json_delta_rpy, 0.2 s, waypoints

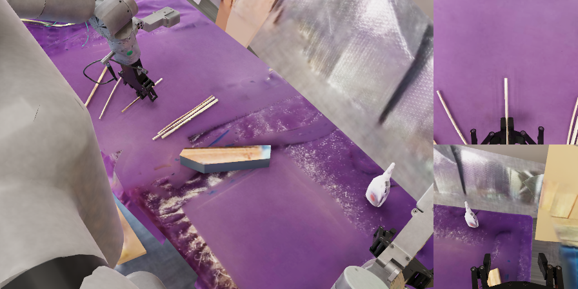R 457 -223 211, 80 12 -59, 14 -99 -2, 70. L 386 452 22, 15 3 -99, 25 -97 1, 2. Camera 10 -340 940, 37 49 -79, 80 -60 0

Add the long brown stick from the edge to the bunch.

{"left": {"position": {"x": 14.1, "y": -18.3, "z": 14.5}, "rotation": {"roll": 0.6, "pitch": 0.2, "yaw": -2.1}, "grip": 0.00}}
